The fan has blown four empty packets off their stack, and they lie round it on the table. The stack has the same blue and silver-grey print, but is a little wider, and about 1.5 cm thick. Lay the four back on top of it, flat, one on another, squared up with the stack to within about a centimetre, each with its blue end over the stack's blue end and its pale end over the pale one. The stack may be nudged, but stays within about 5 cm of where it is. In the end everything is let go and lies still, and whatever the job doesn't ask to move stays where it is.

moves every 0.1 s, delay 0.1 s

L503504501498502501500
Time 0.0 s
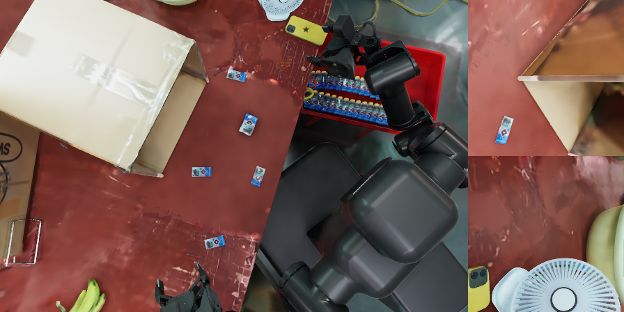C584 R560763369430559541550498587105e640758287 L460734196468558575591498540105e537747139

L507508502496503502500
L512520503487511507488
L515528504478519512488
L517534503474525513479e522467467
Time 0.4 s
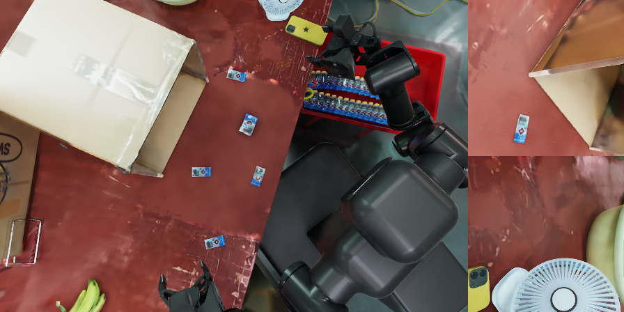C584 R560763369430559541550498587105e640758287 L463741198472568568596515525096e541742134

L517534503473529512485e512460465
L516536501473531510479
L514535501474533509485
L514535500476535506479
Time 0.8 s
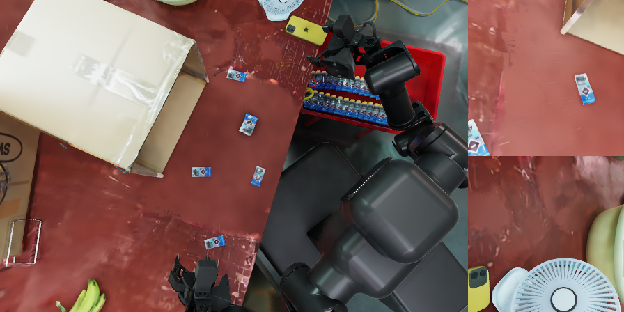C584 R560763369430559541550498587105e640758287 L469754199484587548590532471072e541728123

L513535500477537503486
L513536499478538501483
L512536499479538499489
L511534498482535497490
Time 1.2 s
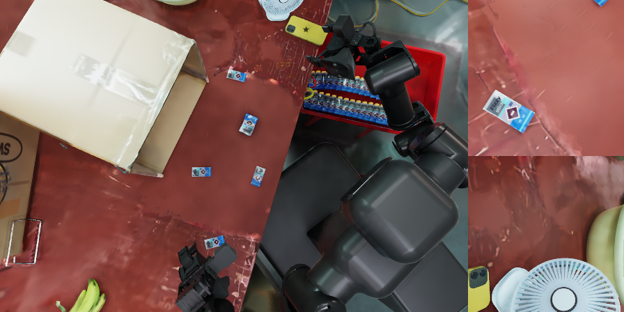C584 R560763369430559541550498587105e640758287 L474767200500598522557518420051e526715119

L510531499485532495495
L508526498490524495500
L507521498493517496500
L505514499496509498500e483489506
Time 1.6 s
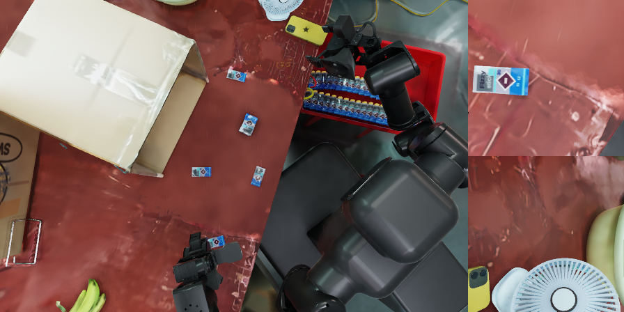C584 R560763369430559541550498587105e640758287 L478778200511599504524502403047e510707121

L502508499498503499500e491493503
L501504498
hold
hold
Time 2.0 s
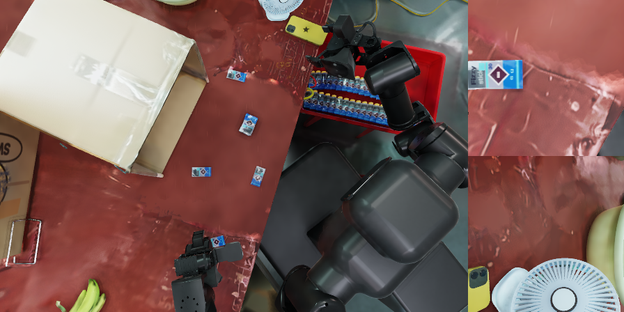C584 R560763369430559541550498587105e640758287 L479780199512599502521500402047e506705123

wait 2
L503506501
L506512503500499500500
L509521504500498500500
L510526504
L510525502499499499500
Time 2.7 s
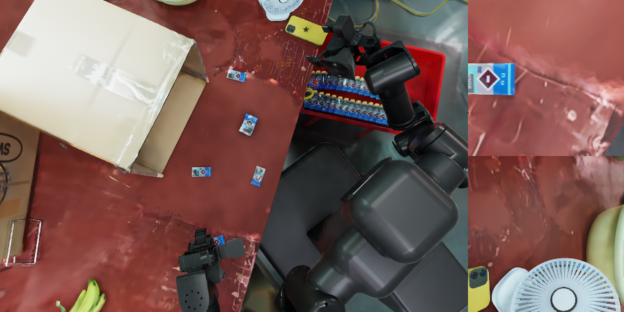C584 R560763369430559541550498587105e640758287 L481787201511599503523501403047e505705124

L507522500
L504514499
L502508499
L500503500
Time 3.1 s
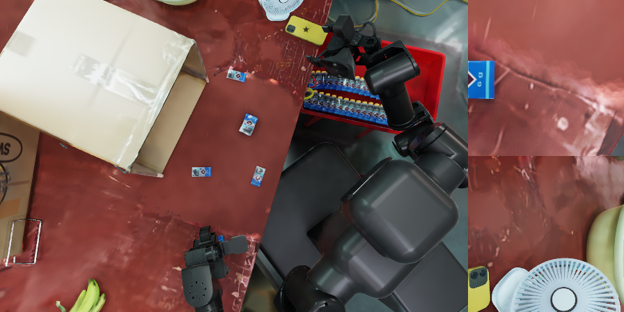C584 R560763369430559541550498587105e640758287 L483794202511599503524500403047e502704125

hold
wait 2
L499501500
L500502500
L500503500
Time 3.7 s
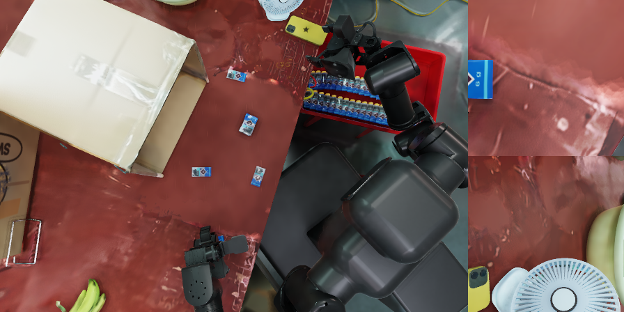C584 R560763369430559541550498587105e640758287 L483794201511599502524500403047e502704125

L500503500
L501504499
L500500500
hold
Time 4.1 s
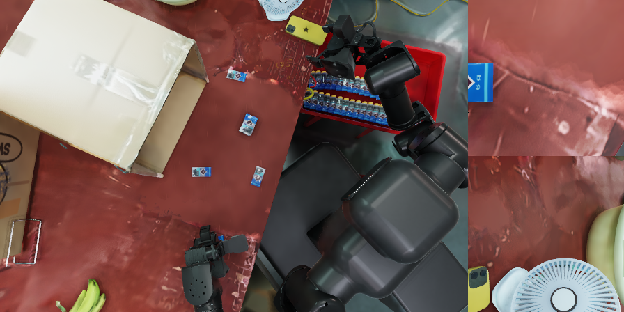C584 R560763369430559541550498587105e640758287 L483794202511599503524500403047e501704126

hold
hold
L500498500500500500491
L500496500500500500491
L500497500500500500477
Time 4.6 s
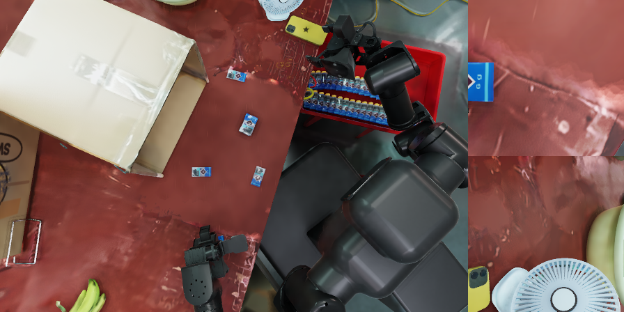C584 R560763369430559541550498587105e640758287 L483794202511599502524499403040e501704126

L500498501501501500481
L500499501501501500488
L500499501500500500494
L500499501500500500494
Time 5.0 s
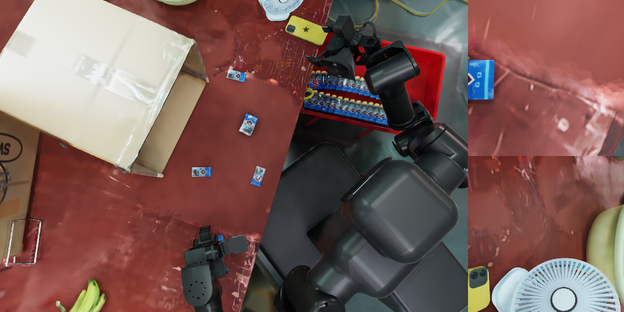C584 R560763369430559541550498587105e640758287 L483793202511599502523500403027e502704125

L500500501500500500494
L500500500500500500504
hold
L501493502
L501487503
L505474521501496501500
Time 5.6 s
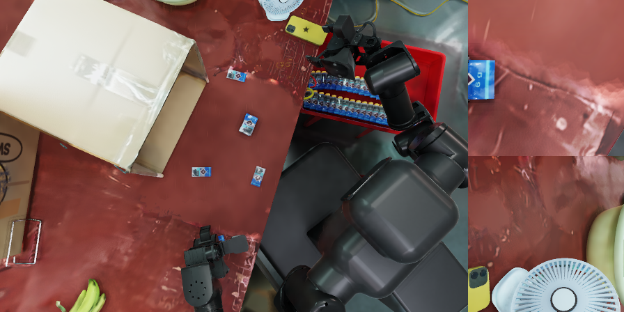C584 R560763369430559541550498587105e640758287 L483791202512599502523499403027e500704127

L509465537501492501500
L513468549501490501500
L515476551500488501500
L516483548499488501500
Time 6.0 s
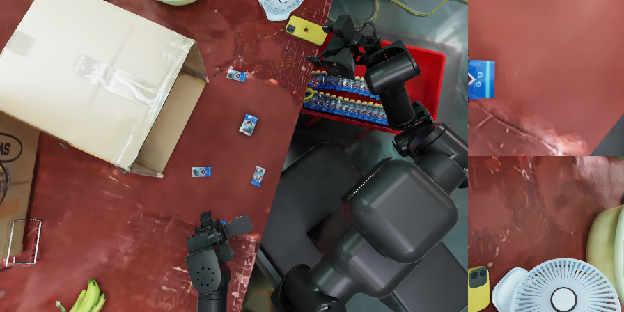C584 R560763369430559541550498587105e640758287 L487779221511599505540500408027e488697139

L514486544499488501500
L511488545499487502500
L512489550500486502500
L513491555501485501500
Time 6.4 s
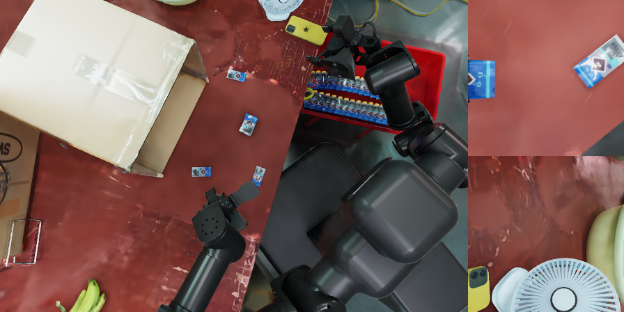C584 R560763369430559541550498587105e640758287 L494774239509599505558499419027e471682168

L514491559501484501500
L515493562501483500500
L516494565502482500500
L515497565501481499500
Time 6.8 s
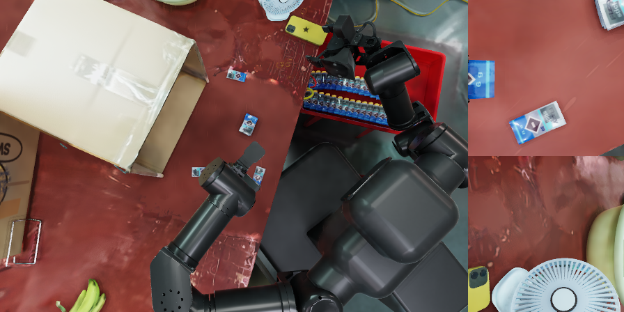C584 R560763369430559541550498587105e640758287 L500772263505600508577501436027e469684197

L516499565501481498500e517502565
L514503560501482499500e520491557
L508505554500484501500
L505509540500489501500
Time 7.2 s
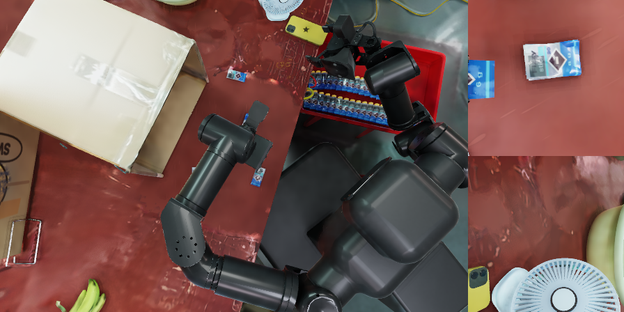C584 R560763369430559541550498587105e640758287 L508772288505599511590500456027e476687220

L504510529500493500500
L502509514499497500500e509495515
L501505507e505492508
L497502501
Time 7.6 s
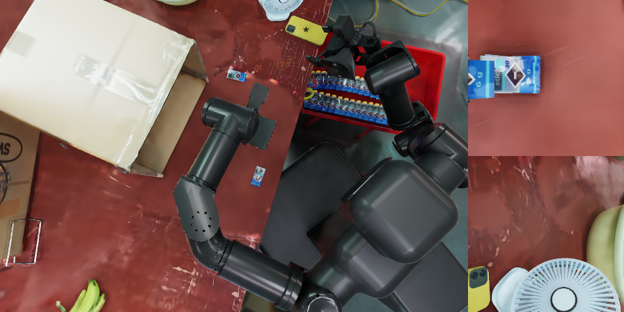C584 R560763369430559541550498587105e640758287 L509775296505599511592500461027e481687229

hold
hold
hold
L501504506
L503509511
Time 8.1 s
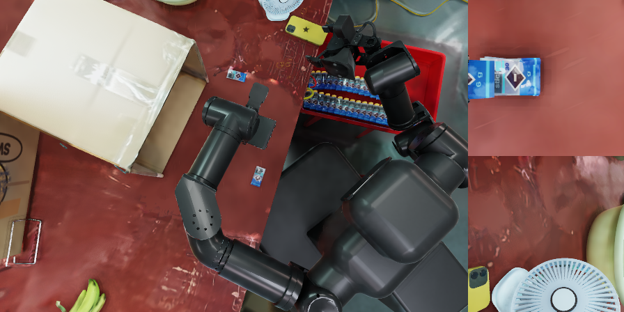C584 R560763369430559541550498587105e640758287 L509776297504599511592500461027e482687231

L506517515
L506523516500499500500
L506523513
L504522509
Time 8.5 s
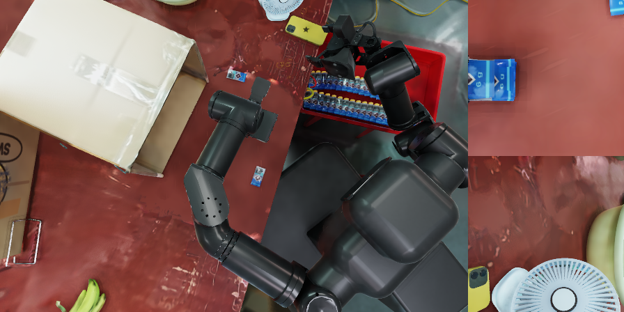C584 R560763369430559541550498587105e640758287 L511783304504599512592501462027e486690236

L502517504
L501512501
L500506500500500500520
L501503500500500499520
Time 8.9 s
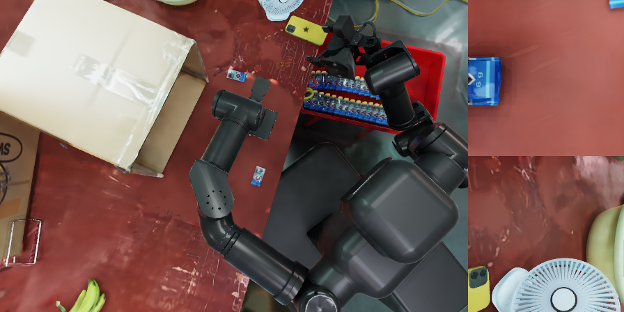C584 R560763369430559541550498587105e640758287 L512788305504599512593501462031e487693238

L500502499500500499514
L500502499
hold
hold
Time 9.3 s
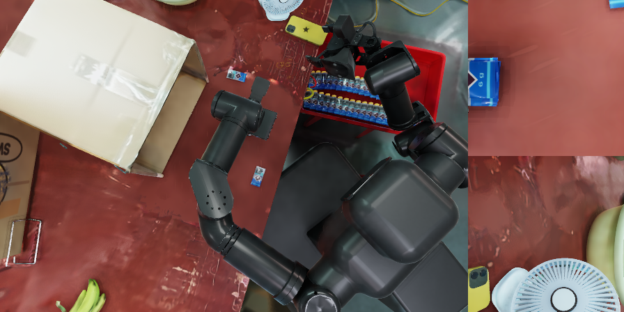C584 R560763369430559541550498587105e640758287 L512789305505599512593500462045e487693237

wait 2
L499494499
L498487499
L487473491500506501500
L478464482500512501500
L469470474500520502500
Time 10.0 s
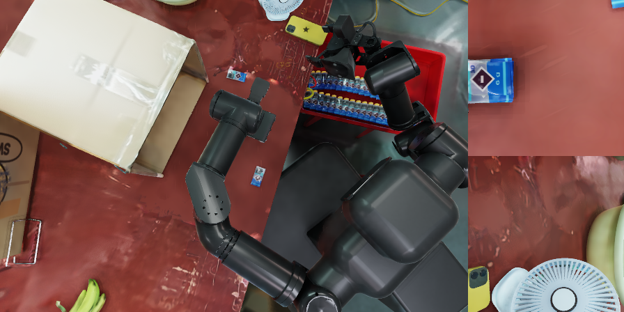C584 R560763369430559541550498587105e640758287 L507780301506599510589499454045e483687232

L467481469499525502500
L466490463499528502500
L465494462499530501500
L463499460498530501500
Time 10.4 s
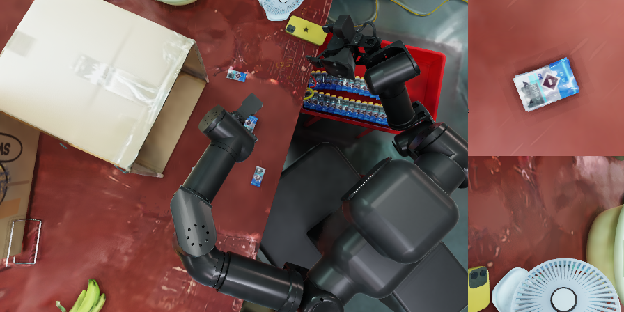C584 R560763369430559541550498587105e640758287 L493774288508599507563500422045e476676217

L462502460499530501500
L462506460499528500500
L463508461499527500500e490505459
L465510466499523500500e492511466
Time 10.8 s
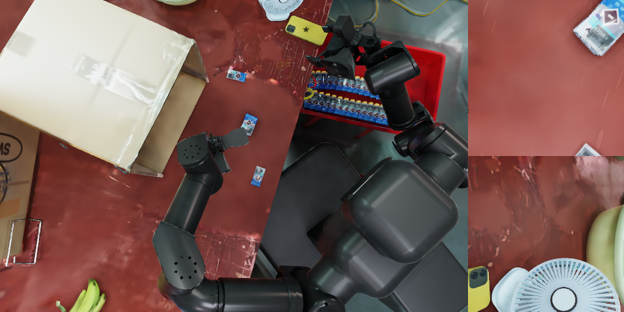C584 R560763369430559541550498587105e640758287 L477776271510599502519500402045e471673199

L469513470500520499500
L476514478500514499500
L481513483499507499500
L489508491500503500500
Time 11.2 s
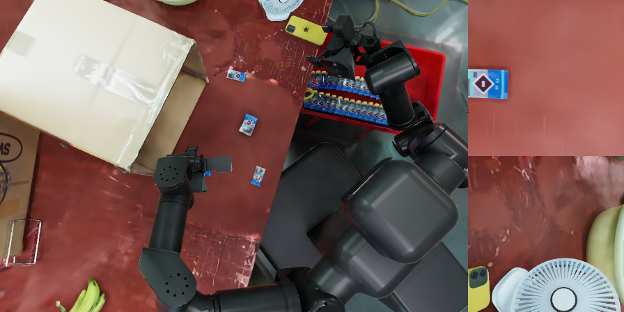C584 R560763369430559541550498587105e640758287 L469781263512599500501500400045e469676192

L493505495
L498502499
hold
hold
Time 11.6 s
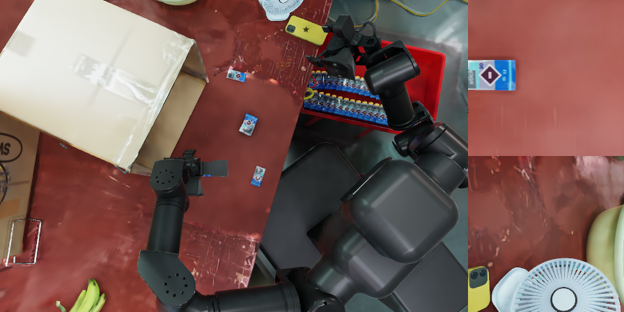C584 R560763369430559541550498587105e640758287 L468782262511599500500500400045e469678192

hold
L501505500
L504509501
L507517501499499500500
L507522502
L506521501
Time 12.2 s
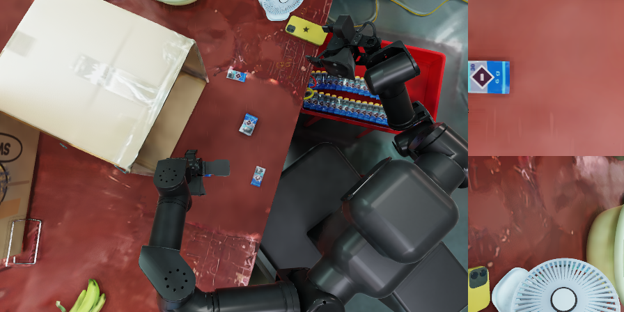C584 R560763369430559541550498587105e640758287 L470788262511599500501500400045e469680194

L503517501
L502511500
L501506500
L500502501500499500476
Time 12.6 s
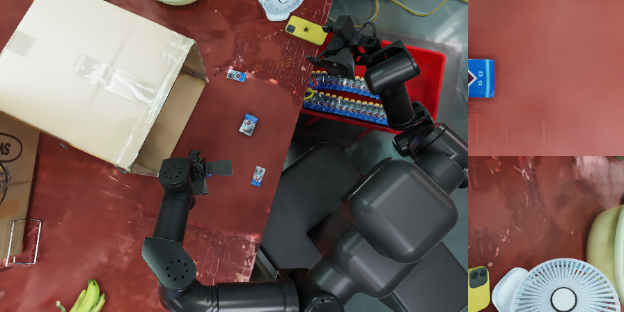C584 R560763369430559541550498587105e640758287 L471793262511599500502500400045e469682196

L499501501500499500476
L500500501500500500483
L500499501501500500494
L500499501501500500494
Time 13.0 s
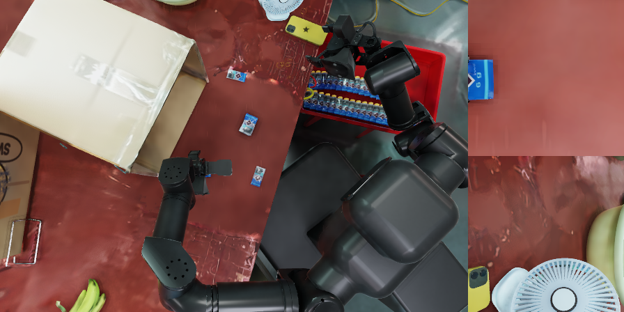C584 R560763369430559541550498587105e640758287 L470793262511599500502500400027e469683196

L500499501500500500495
L500499501500501500505
hold
hold
